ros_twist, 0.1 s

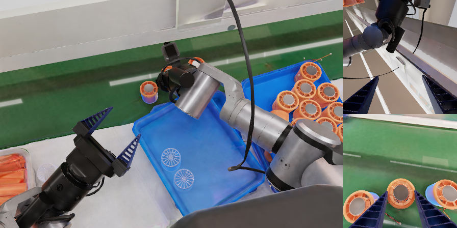R 606 -64 64, 68 15 -72, 21 -98 0, 53. L 381 87 283, 51 -80 31, 82 57 11, 86. Camera 144 31 885, 37 -8 -93, -21 -98 0

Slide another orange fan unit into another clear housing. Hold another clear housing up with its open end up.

right_twist: {linear: {x: 0.002, y: 0.003, z: -0.008}, angular: {x: 0.00, y: 0.00, z: 0.00}}
right_gripper: {position: 0.018}
left_twist: {linear: {x: 0.000, y: 0.000, z: 0.000}, angular: {x: 0.00, y: 0.00, z: 0.00}}
left_gripper: {position: 0.086}
